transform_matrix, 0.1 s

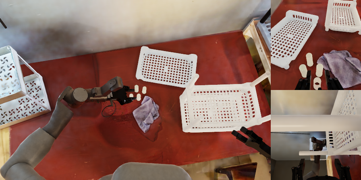R 215 -367 226, 64 77 0, 0 0 -100, 69. L 421 22 72, 15 -85 -50, -98 -18 2, 31. Camera 106 21 1084, 31 -1 -95, -4 -100 0
right matrix: 0.765 -0.001 0.644 0.215 -0.644 0.002 0.765 -0.367 -0.002 -1.000 0.001 0.226; gripper: 0.069
left matrix: 0.107 -0.983 0.148 0.421 -0.494 -0.181 -0.851 0.022 0.863 0.018 -0.505 0.072; gripper: 0.031

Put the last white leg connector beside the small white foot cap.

right matrix: 0.765 0.000 0.645 0.215 -0.645 0.001 0.765 -0.367 -0.001 -1.000 0.001 0.226; gripper: 0.070
left matrix: 0.089 -0.985 0.148 0.422 -0.496 -0.173 -0.851 0.022 0.864 0.002 -0.504 0.128; gripper: 0.070
